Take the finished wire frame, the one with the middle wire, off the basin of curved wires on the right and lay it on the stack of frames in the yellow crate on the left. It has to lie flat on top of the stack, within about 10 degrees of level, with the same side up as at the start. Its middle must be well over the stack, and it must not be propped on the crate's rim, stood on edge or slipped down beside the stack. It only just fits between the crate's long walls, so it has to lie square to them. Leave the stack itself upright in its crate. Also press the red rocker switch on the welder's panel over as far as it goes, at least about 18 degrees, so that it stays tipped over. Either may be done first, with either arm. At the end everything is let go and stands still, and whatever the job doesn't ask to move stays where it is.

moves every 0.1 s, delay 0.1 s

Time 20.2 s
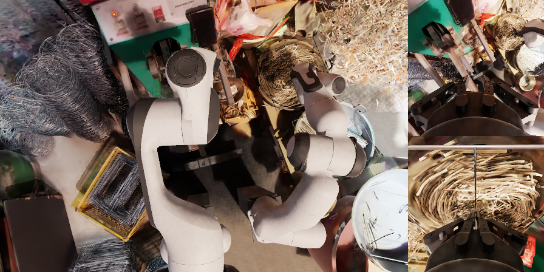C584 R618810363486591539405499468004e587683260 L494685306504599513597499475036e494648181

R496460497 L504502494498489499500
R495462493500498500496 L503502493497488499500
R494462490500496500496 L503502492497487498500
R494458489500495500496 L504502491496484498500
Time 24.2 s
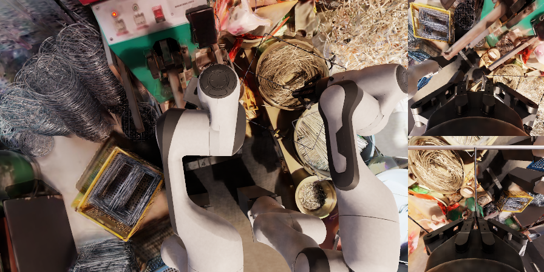C584 R577714315459590514458495409004e578648188 L511692293507600502536496593036e501649174

R469494486504489499496 L509500490496488495500
R467494485505489500496 L510500489496488495500
R466494484505489500496 L510500489496487495500
R460494481505488500496 L511500489496485494500
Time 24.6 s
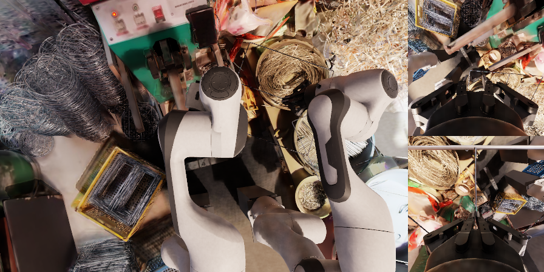C584 R568713308459590510466495406004e577649183 L512693292508600502522497597036e502649174

R455494478505487501496 L511500489496486494500
R453493477505486501496 L510499489496488495500
R453493477505486501496 L509499490496489495500
R466493485505490502496 L507498491497493495500
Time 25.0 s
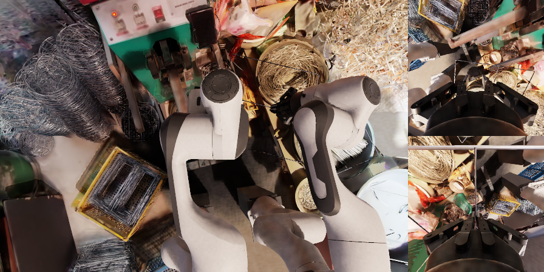C584 R557714300459591506476496403004e577650177 L514693291510599501509498600036e502650172

R466492486505490502496 L506498492497496496500
R467492487504490503496 L505498493498498496500
R465492487504490503496 L505497494498499496500
R466492489504491503496 L506497494498500496500
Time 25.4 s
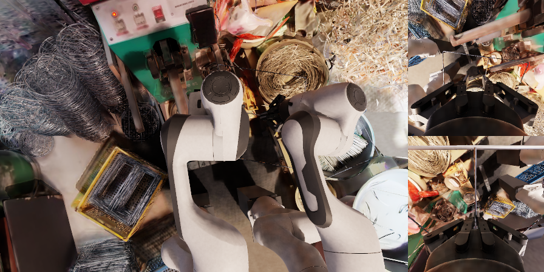C584 R548714294459591503484496401004e577651172 L514694290510599501504499600036e503650172

R471492493504492504496 L506497495498500496500
R475492495504493504496 L504497496498500497500
R478492497504494504496 L502498497
R480492499504494504496 L501498499
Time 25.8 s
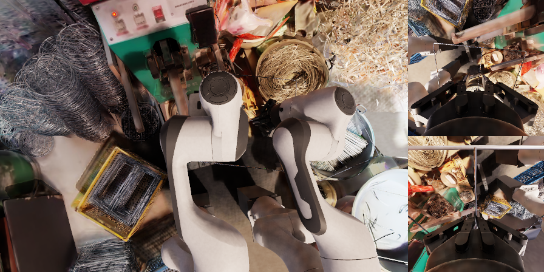C584 R542713290459591501489496401004e578652170 L516693289513599500503500600036e503650171

R480492499504495504496 L501498500
R481492500504495504496 L500498501
R481492500504495504496 L500498501
R481492500504495504496 L500498501
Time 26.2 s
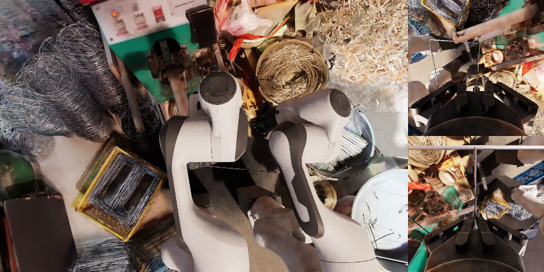C584 R540714288459591500492496400004e578652169 L516693288514599499503500600036e504650171

R483492501504495504496 L500499501
R485492502504496504496
R487492504504496504496
R489491505504497504496
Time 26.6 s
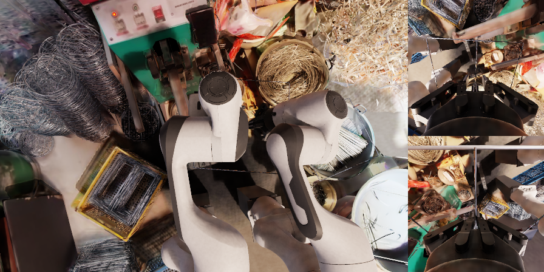C584 R538714287459591499493496400004e578653168 L516693288514599499503500600036e504650171

R489491505504497504496
R489491505504497504496
R491493506503497503496
R494494506503498502496
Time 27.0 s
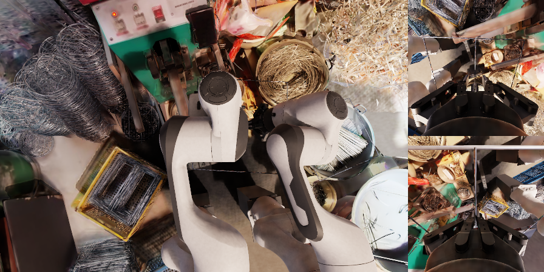C584 R536713286457590499495497400004e578653168 L516693288514599499504500600036e504650171

R497496507
R498498506
R499499504
R500500503
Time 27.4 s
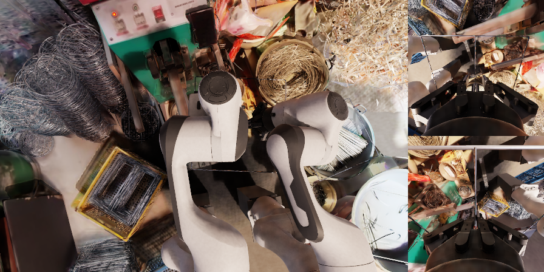C584 R535711287456590501497499400004e578653168 L516693288514599499504500600036e504650171

R500501502
R500501502
R500501502
hold
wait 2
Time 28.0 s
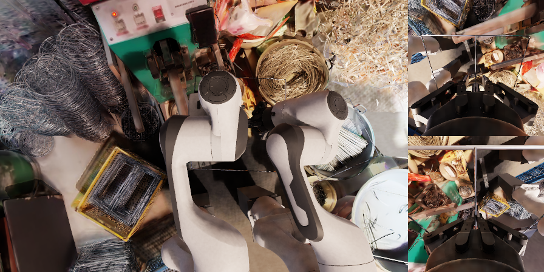C584 R535711288456590501497500400004e578653168 L516693289514599499504500600036e503650172

hold
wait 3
L503511500
L507522500
L506522500
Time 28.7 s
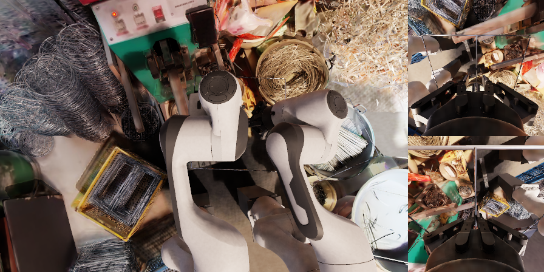C584 R535711288456590501497499400004e578652168 L516693288514599499504501600036e504650172

L506527501
L506527502
L506527503
L506525502503499499500
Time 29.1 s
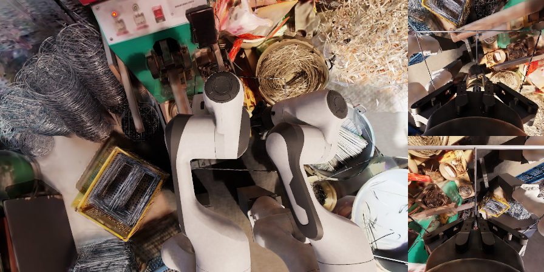C584 R535711288456590501497499400004e578652168 L518700288513599497505503600036e504650172

L506522501503499499500
L504517501503499499500
L504514500503499499500
L504513500503499499500
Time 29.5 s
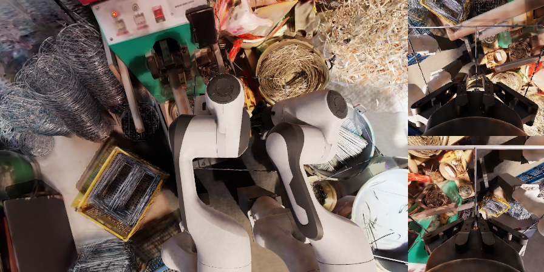C584 R535711288456590501497499400004e578652168 L519705289513599496505503600036e504650172

L504514500504499499500
L504515500504499499500
L504514499504499499500
L503511499503499499500
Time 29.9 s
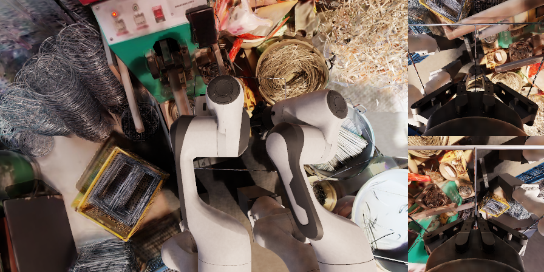C584 R535711288456590501497499400004e578652168 L519707289513599496505503600036e504650172

L503507498503499499500
L503505499504499499500
L503504499504499499500
L503504499504499499500
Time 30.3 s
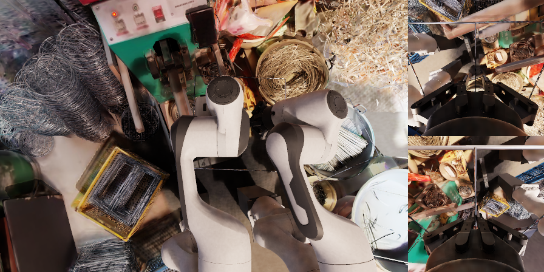C584 R535711288456590501497499400004e578652168 L519709289513599496504503600036e504650172

L502504497
L501503497
L500501498
hold
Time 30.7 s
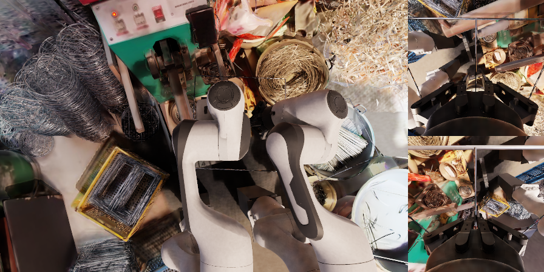C584 R535711288456590501497499400004e578652168 L520710289514599499503500600036e505650170

hold
hold
hold
hold
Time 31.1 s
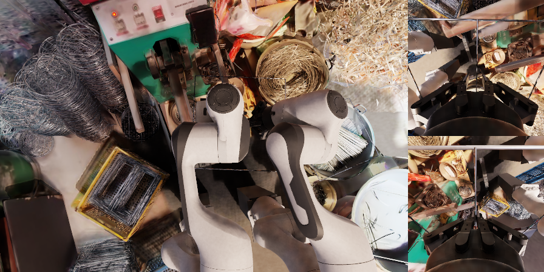C584 R535711288456590501497499400004e578653168 L520709288514599500503500600036e505651169

hold
hold
hold
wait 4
L500498501500501500464
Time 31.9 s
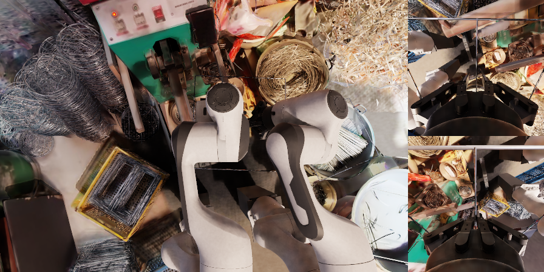C584 R535711288456590501497500400004e578653168 L520710288514599499503500600036e505651169

L500498501500500500464
L500498501500500500467
L500498501500500500475
L500499500500500500484
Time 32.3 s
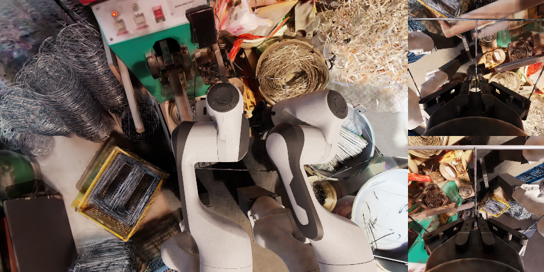C584 R535711288456590501497499400004e578653168 L520710289514599500504500600012e505650169

L500500500499500500493
hold
hold
hold
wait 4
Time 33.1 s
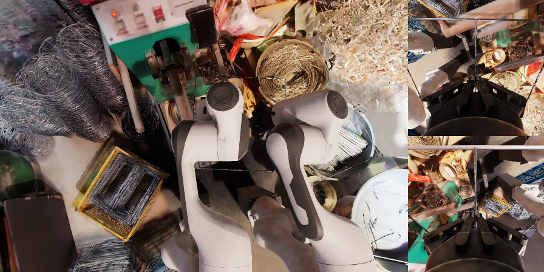C584 R535711288456590501496499400004e578653168 L520710289514599499504500600005e505650170

hold
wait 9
R499501500500500500526
R499501500500500500526
R499500500500500500524
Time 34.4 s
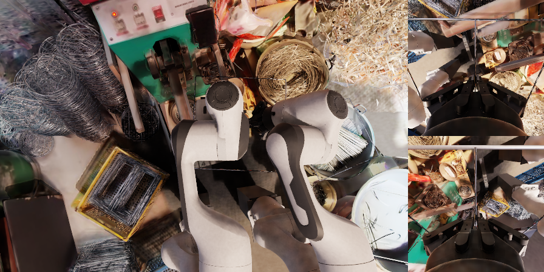C584 R535711288456590501497499400011e578653168 L520710289515599499504501600005e505650170

R500500500500500500515
R501500501500500500506
hold
hold
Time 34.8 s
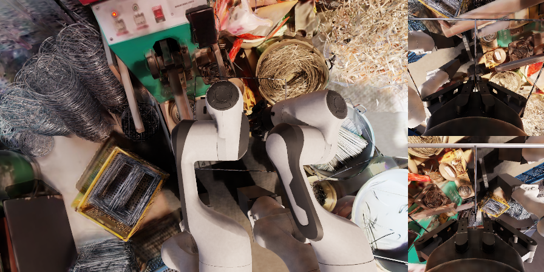C584 R535711288456590501497499400030e578653168 L520710289514599499504501600005e505650170

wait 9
R505491501 L487500500
R510481500 L474500501
R518473500 L461500501
R525467498 L452500500
R530466497 L449501498
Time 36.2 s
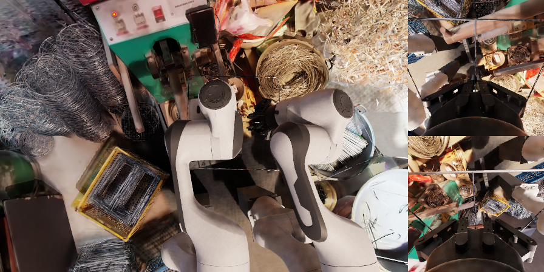C584 R537708289455589502496500400030e578653168 L513709290513599499502500600005e505650170

R524475497 L462502497500503499496
R528483496499499498514 L464503494500504499496
R532490496499498497514 L463504492500505499496
R539493495499498497512 L458505490500505499496
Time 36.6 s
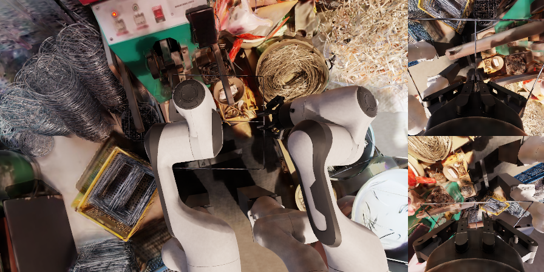C584 R544700288454589502495500400037e579653168 L500708290513599500502500600005e504650171

R533494496499498498500 L465505490500504499496
R529494496499498498506 L464505487500505499496
R524495496499498498506 L463505485500505499496
R524495496499498498505 L459505482500506499496
